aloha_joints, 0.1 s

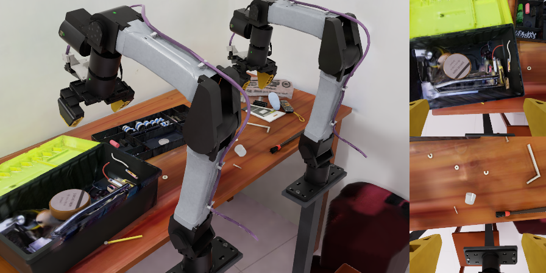R joints -3 83 85 -85 -3 3, 259 -232 214, 13 4 -99, -10 -99 -6, 78. L joints 12 78 98 -84 5 11, 277 276 305, 46 1 -89, 0 -100 -1, 93. Camera -482 670 733, 62 -60 -51, -69 -72 0
[0.216, 1.359, 1.713, -1.458, 0.089, 0.197, 1.00, -0.046, 1.444, 1.485, -1.484, -0.053, 0.060, 0.84]

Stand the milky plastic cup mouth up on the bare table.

[0.216, 1.359, 1.713, -1.458, 0.089, 0.197, 1.00, 0.020, 1.608, 1.371, -1.438, -0.118, 0.275, 0.62]
